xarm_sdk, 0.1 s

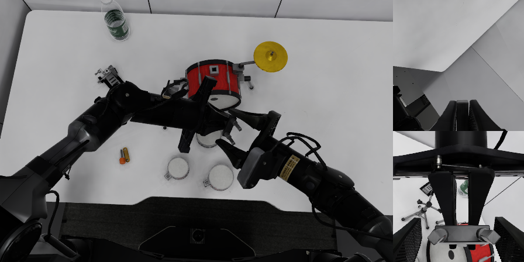R 276 -40 260, 54 79 -28, 74 -29 60, 64. L 297 -31 245, 7 -86 -50, 73 -30 61, 10. Camera 100 16 864, 27 2 -96, 6 -100 0
right.set_servo_cartesian([275.8, -39.7, 259.7, 114.9, -48.2, 126.6])
right.set_gripper_position(547)
left.set_servo_cartesian([296.8, -30.9, 245.4, 129.2, 37.8, 31.1])
left.set_gripper_position(84)

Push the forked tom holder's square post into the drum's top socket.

right.set_servo_cartesian([279.3, -39.9, 262.7, 114.4, -47.7, 126.4])
right.set_gripper_position(545)
left.set_servo_cartesian([296.8, -30.9, 245.5, 129.2, 37.9, 31.2])
left.set_gripper_position(0)
